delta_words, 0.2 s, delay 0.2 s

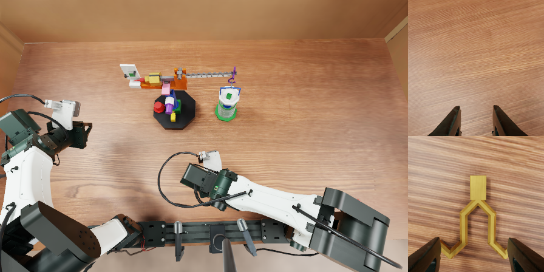R 23 752 102, -7 96 28, 98 1 21, 54. L -375 647 255, 12 74 66, 99 -1 -17, 26. Camera 785, -1 95 32, 100 1 0

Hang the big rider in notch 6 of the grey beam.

R right 1 away 2 tipaway 0 close 1 L open 1
